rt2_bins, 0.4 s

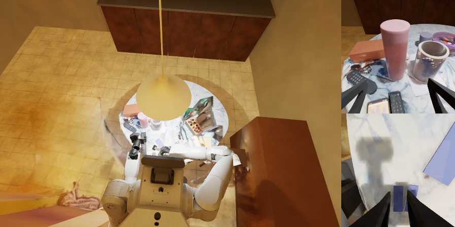R 328 54 31, 8 25 -97, 93 -35 -1, 24. L 455 246 211, 94 -1 -34, -1 -100 0, 89. Camera 59 -26 1480, 43 2 -90, 8 -100 2

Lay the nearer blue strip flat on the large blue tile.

0 130 129 120 127 128 124 188 128 128 128 128 128 128 2
